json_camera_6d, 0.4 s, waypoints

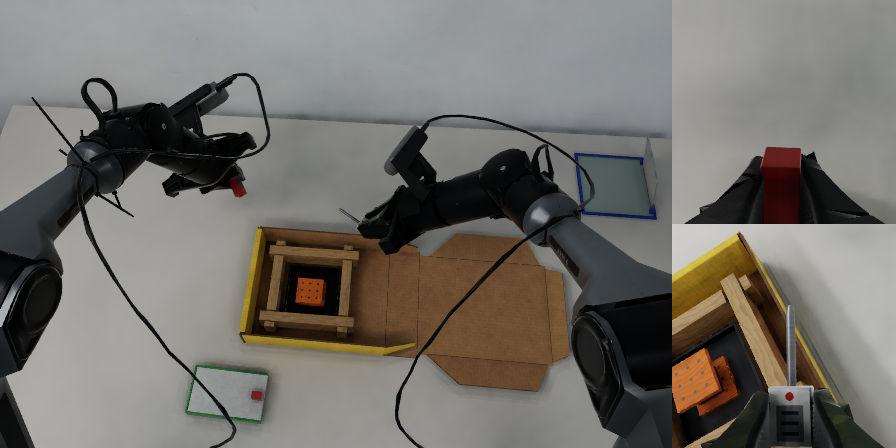R 50 0 798, -68 20 71, 48 -61 64, 18. L -155 -71 853, 32 16 93, 86 -47 -21, 14. Camera 821, 0 -46 -89
{"right": {"position": [0.050, 0.000, 0.798], "rotation": [-0.557, -0.769, -0.314, 0.478, -0.606, 0.635], "gripper": 0.018}, "left": {"position": [-0.155, -0.071, 0.853], "rotation": [-0.402, -0.870, 0.286, 0.859, -0.466, -0.213], "gripper": 0.014}}

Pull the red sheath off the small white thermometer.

{"right": {"position": [0.079, 0.053, 0.805], "rotation": [-0.782, -0.493, -0.382, 0.261, -0.815, 0.518], "gripper": 0.004}, "left": {"position": [-0.240, -0.012, 0.864], "rotation": [-0.406, -0.823, 0.397, 0.910, -0.406, 0.087], "gripper": 0.000}}
